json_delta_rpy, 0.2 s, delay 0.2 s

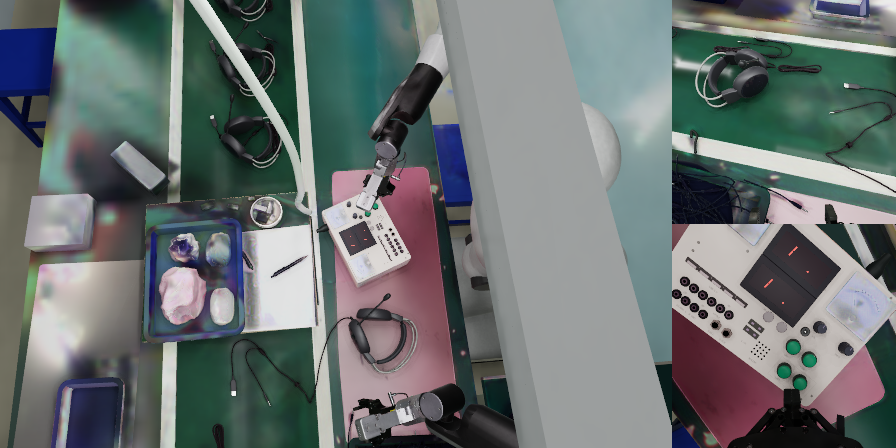R 289 -200 125, 10 19 -98, 88 -48 0, 0. L 370 411 175, 63 16 -76, 26 -97 0, 69. Camera 435 356 1499, -2 -33 -94, -100 5 0

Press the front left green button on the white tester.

{"right": {"position": {"x": -0.2, "y": 7.2, "z": -8.2}}, "left": {"grip": 1.00}}
